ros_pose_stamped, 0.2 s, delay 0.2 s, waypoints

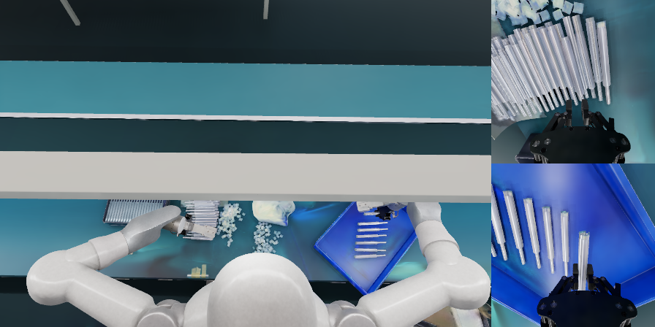R 394 -548 76, 0 1 -100, 100 6 0, 11. L 342 269 59, 19 -6 -98, -95 26 -20, 14. Camera 67 26 1244, 43 0 -90, 1 -100 0
right_pose: {position: {x: 0.3937, y: -0.5484, z: 0.0761}, orientation: {x: -0.687, y: -0.726, z: -0.003, w: 0.001}}
right_gripper: {position: 0.0114}
left_pose: {position: {x: 0.3416, y: 0.2687, z: 0.0589}, orientation: {x: -0.603, y: 0.792, z: -0.080, w: 0.058}}
left_gripper: {position: 0.0139}

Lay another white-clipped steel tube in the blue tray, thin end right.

right_pose: {position: {x: 0.3939, y: -0.5481, z: 0.0762}, orientation: {x: -0.689, y: -0.725, z: 0.000, w: 0.000}}
right_gripper: {position: 0.0000}
left_pose: {position: {x: 0.2986, y: 0.3087, z: 0.0434}, orientation: {x: -0.691, y: 0.723, z: -0.001, w: 0.001}}
left_gripper: {position: 0.0137}
